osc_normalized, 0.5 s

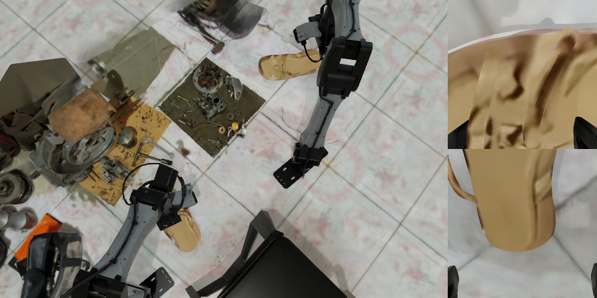R 265 -629 105, -1 -1 -100, 89 -46 0, 98. L 158 112 39, 1 2 -100, -97 24 0, 70. Camera -15 20 1036, 21 -17 -96, -63 -77 0

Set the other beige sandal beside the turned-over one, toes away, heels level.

[0.001, -0.002, -0.002, -0.002, 0.000, 0.002, -1.00, 0.025, 0.093, 0.331, -0.229, 0.007, 0.069, -0.42]
